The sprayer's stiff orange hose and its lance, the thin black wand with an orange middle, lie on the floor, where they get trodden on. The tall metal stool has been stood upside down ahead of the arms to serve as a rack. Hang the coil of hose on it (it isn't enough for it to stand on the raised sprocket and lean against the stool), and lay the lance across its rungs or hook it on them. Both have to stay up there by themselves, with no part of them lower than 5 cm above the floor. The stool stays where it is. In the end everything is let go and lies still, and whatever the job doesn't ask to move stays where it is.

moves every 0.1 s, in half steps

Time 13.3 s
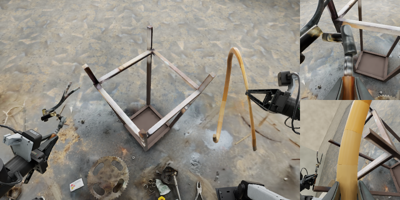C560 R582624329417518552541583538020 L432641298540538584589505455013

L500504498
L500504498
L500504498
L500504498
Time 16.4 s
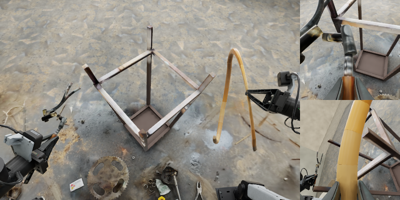C560 R582625330417518552542583537020 L432642298540539583589505455013

R454500504500500504490 L546500530498502500490
R433500507500500506490 L569500546496502502490
R425496506501504508490 L580490555498502500490
R445486508503508508490 L569478544502504494490
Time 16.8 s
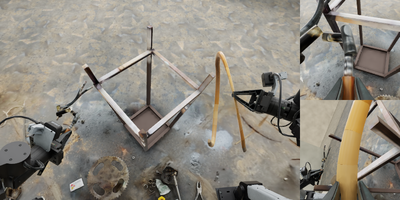C560 R571628330414520547539585536020 L441647306537547580589508454013

R445478512507512509490 L567466540505504490490
R441476515509514511490 L565454535507504489490
R447478514509514511490 L561450535509504487490
R441480513507514513490 L569464538507504491490
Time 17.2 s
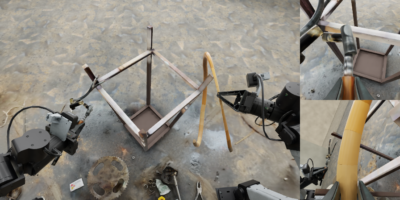C560 R559628330413518546537585537020 L450646312538547579588507453013

R438478517507516515490 L571474538503504492490
R442478519509514515490 L568468534503504492490
R452496522509514517490 L571468538503504492490
R464514527507516519490 L573470538503506492490
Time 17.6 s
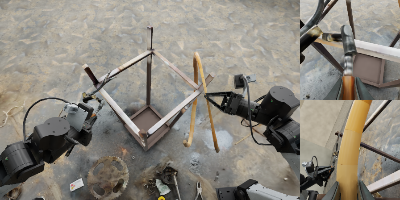C560 R549630330413515546535586537020 L460646319539549578588506452013

R474516524505516516490 L564470531503504492490
R489514513509512519490 L565478535502506494490
R502504504514510523490 L567480542500506496490
R508492501516510523490 L556478533500504496490
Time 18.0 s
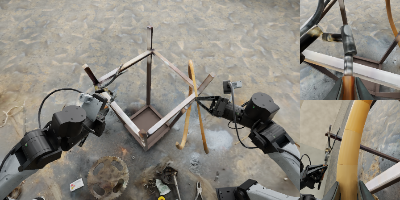C560 R546642332414516548535588533020 L470645326541549577587505451013

R508494497516508523490 L547484544
R506496496518508526490 L534492553498504500490
R508490495518506524490 L524490546
R506496496514506523490 L503496558
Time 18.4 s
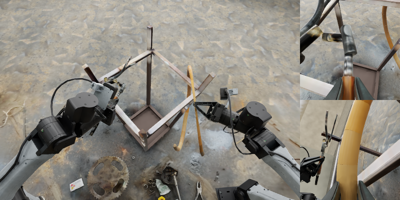C560 R546651333414512550531589533020 L476645335542549576587503450013

R506496496516506525490 L487502561
R508492495516506525490 L486496553
R509492493514506523490 L488500551500506502490
R508482495516506523490 L495508540498508504490
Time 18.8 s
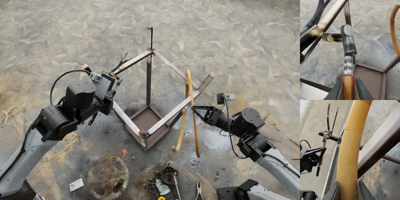C560 R546658333414507550527590534020 L472647345540551576587503451013

R509482493516506523490 L497508534498508504490
R508484495512506521490 L496512528498508504490
R508480495509506517490 L499506516498506504490
R508482495507504515490 L503504508498506504490
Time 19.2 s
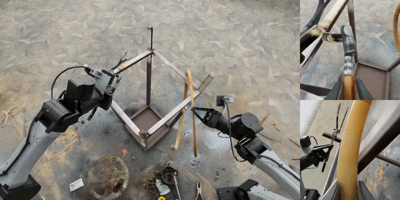C560 R546660332414501550523590537020 L471651350540554574587503451013

R506486495505504514490 L506502504498506504490
R506488496505504514490 L504504502498506504490
R506490495503504512490 L500508504496504504490
R506492496503504512490 L500508506496504504490
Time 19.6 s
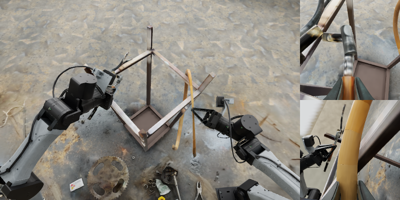C560 R546660332414498550521590539020 L471653351540557572586503450013

R506496496501504512490 L500508506
R506498496501504512490 L502506504498504504490
R506496498499504510490
R506494498499504508490
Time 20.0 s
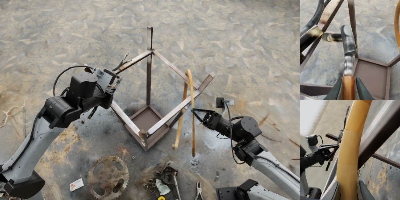C560 R547661332414496550519590540020 L470655352539558571586503450013

R504492498497504508490 L504498498
R504492498497504508490 L502494498
R504492498497504508490 L502494498
R506492498497504508490 L502496500
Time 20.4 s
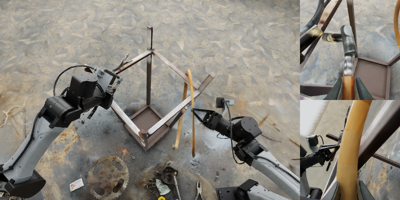C560 R547661332414496551519590540020 L471654352540559571586504449013

R506494498498504506490
R504494498500504504490
R502494500
R500496500
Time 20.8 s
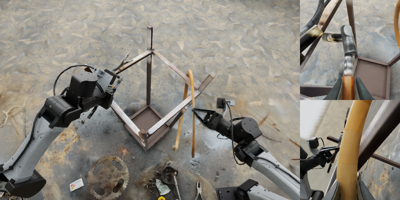C560 R547661332415495552518591538020 L471654352540558571585504448013

R500496500
R500496498
R500496498
R500496498
R500496498
R500496498
R500496498
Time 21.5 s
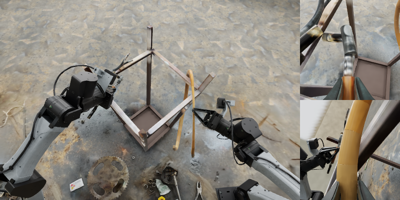C560 R547661332415495553518591538020 L471654352540558571585504448013

R500496498502500500537 L500500500500500498533
R500496498502500500537 L500500500500500498533
R498500498500500500529 L500502498498500500524
R496522506490500495500 L495514492494500504500
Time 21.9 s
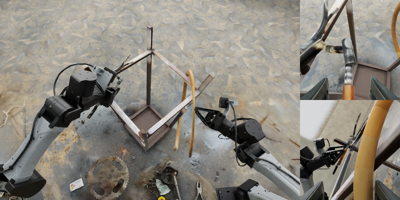C560 R548656331415489552515589543056 L472651353542554573586504448044

R493530507489500493500 L493518489492500505500
R493528507489500493500 L495524490492500505500
R495526508490500495500 L495522490492500505500
R519526493490500495500 L488494479498500502500
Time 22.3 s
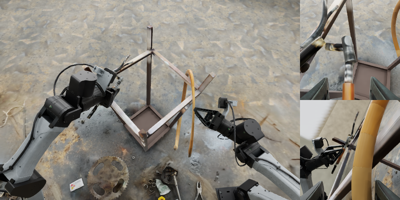C560 R548658331415491552516589542056 L471653353541556572585504448044

R542524477492500495500 L481462466506500496500
R544520472494498498500 L481452466510500495500
R553510464 L476436454517500491500
R553506460494496498500 L474432450521500488500
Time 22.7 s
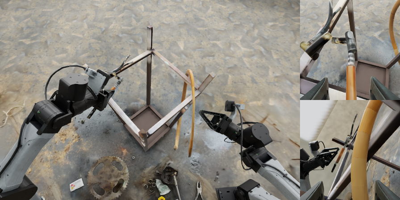C560 R555657328416491554517589542056 L466647347542554573586504448044

R558510457492496497500 L474438448521498488500
R543512461492494499500 L485444463521498488500
R533514467488492499500 L492448469521500488500
R526518474486492497500 L496462476519500491500
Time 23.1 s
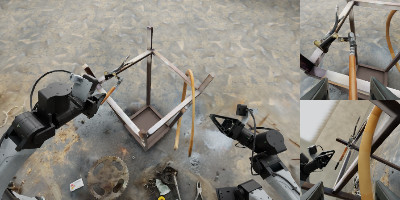C560 R563655323417490554517588544056 L461640339544546577586504449044

R528514476486494499500 L494470477515500493500
R524508474488494499500 L496468478515500493500
R518506475490494501500 L497468482515500493500
R514506481490494501500 L499472484513500493500
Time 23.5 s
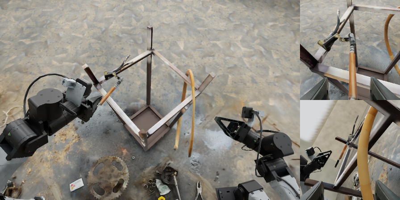C560 R567655320416491554518589542056 L459637335545541579586504449044

R513504483490494501500 L501476488512500495500
R513502485492494501500 L503480490510500495500
R513498485492496501500 L503482490510500497500
R513494483494496502500 L503480488510500497500
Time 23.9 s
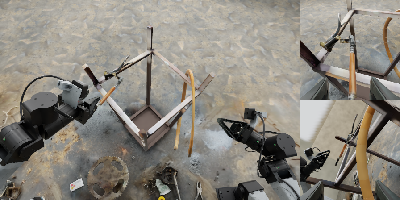C560 R569655319416492554518590540056 L458635333545539580586504450044

R509494485496496502500 L505482490508500497500
R507492489 L506486495508500497500
R503492490 L508490501506500498500
R503494492 L508494503
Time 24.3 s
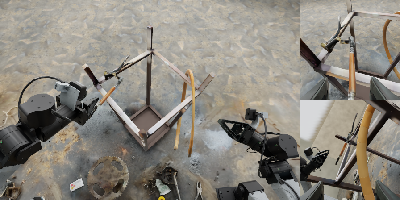C560 R570655318416493553518590540056 L457634332546537581586504450044

R502494494 L508492503
R502492494 L508492503
R502492494 L508494503
R500494496 L508496503
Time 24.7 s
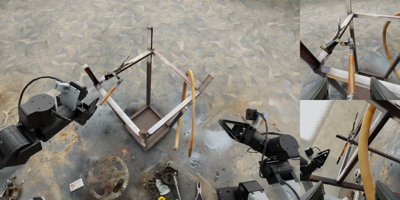C560 R570654317415492553517590540056 L458633332546536581586504450044

L504498502
L502502502
L502504502
L502504502
L502506502
L502506502
L502506502
L502504502
L502506502
L502504502
L502504500
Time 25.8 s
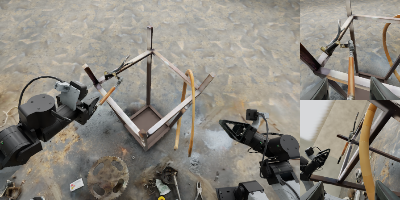C560 R570654317415492552516591539056 L458633332546535582586505450044

L502504500
hold
hold
hold
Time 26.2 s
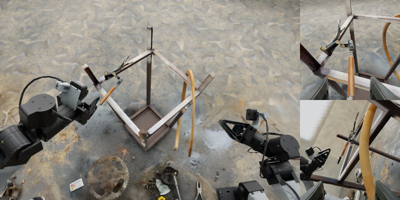C560 R570654317415492552516591539056 L458633332546535582586505450044

hold
hold
hold
hold
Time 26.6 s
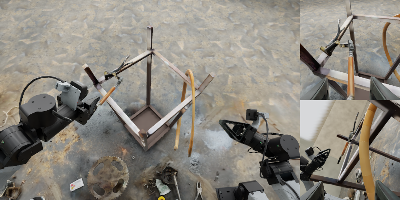C560 R570654317415492552516591539056 L459633332546535582586505450044

hold
hold
hold
hold
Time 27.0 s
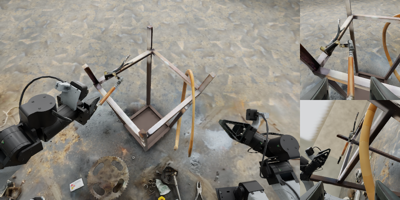C560 R570654317415492552516591539056 L459633332546535582586505450044

done
